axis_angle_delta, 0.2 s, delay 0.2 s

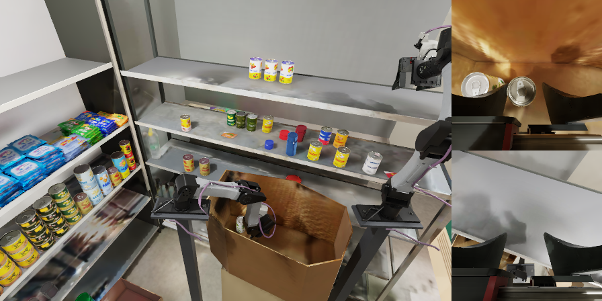R 275 -446 416, 84 -1 -55, -1 -100 0, 87. L 245 52 -415, 84 -13 -52, -17 -98 -3, 78. Camera -650 189 779, 80 4 -60, 5 -100 0

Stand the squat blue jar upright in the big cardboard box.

right position: 0.0 0.0 0.0; rotation: -0.15 -0.98 0.12 0.1
left position: 0.2 -0.6 8.4; rotation: -0.87 -0.26 -0.42 1.1; gripper: 7.8
